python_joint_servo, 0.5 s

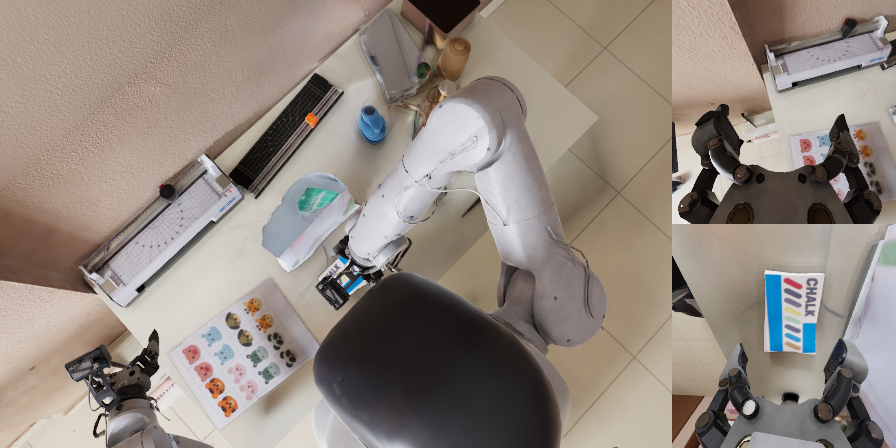R joints 37 -74 -65 -123 1 2 21, 261 -117 65, -1 17 -99, 100 -1 -1, 110. L joints 83 -85 -116 -117 62 -33 -69, 460 338 186, 79 -22 -58, -27 -96 1, 121. Camera 187 18 1236, 15 -14 -98, -70 -72 0
right.servo_j([0.647, -1.291, -1.141, -2.153, 0.009, 0.035, 0.374])
right.gripper.move(0.110)
left.servo_j([1.448, -1.485, -2.023, -2.044, 1.075, -0.579, -1.207])
left.gripper.move(0.121)

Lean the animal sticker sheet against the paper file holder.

right.servo_j([0.673, -1.255, -1.126, -2.172, 0.000, 0.026, 0.401])
